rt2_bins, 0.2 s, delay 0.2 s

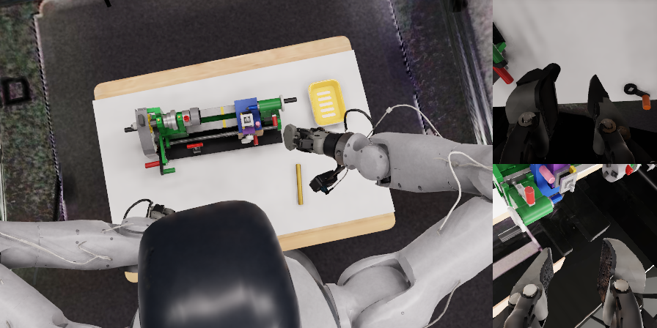R 367 -209 241, 48 61 -63, -19 77 61, 41. L 234 152 134, 23 -10 -97, -91 33 -25, 22. Camera 155 -49 1361, 14 -3 -99, -20 -98 0

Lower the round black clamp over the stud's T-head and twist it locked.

0 127 125 127 131 129 129 169 124 140 124 127 134 120 209
